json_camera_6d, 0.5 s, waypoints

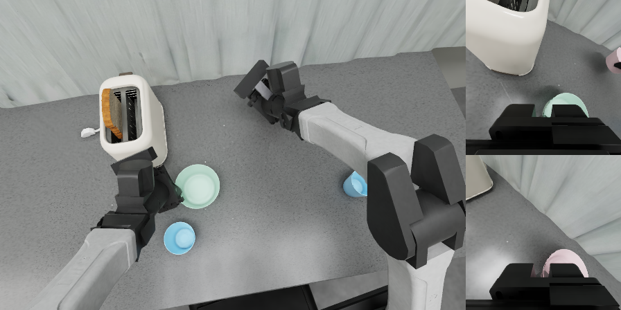R 99 -131 731, -31 -32 90, 65 -76 -5, 3. L -140 97 663, 11 -28 95, 91 -36 -21, 3. Camera 732, 0 -32 -95
{"right": {"position": [0.099, -0.131, 0.731], "rotation": [-0.698, -0.564, -0.442, 0.646, -0.762, -0.048], "gripper": 0.003}, "left": {"position": [-0.140, 0.097, 0.663], "rotation": [-0.400, -0.890, -0.218, 0.910, -0.359, -0.207], "gripper": 0.003}}

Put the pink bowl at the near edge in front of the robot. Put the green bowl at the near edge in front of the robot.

{"right": {"position": [0.136, 0.005, 0.686], "rotation": [-0.630, -0.641, -0.439, 0.741, -0.665, -0.092], "gripper": 0.000}, "left": {"position": [-0.267, 0.148, 0.649], "rotation": [-0.498, -0.834, -0.239, 0.867, -0.467, -0.175], "gripper": 0.000}}
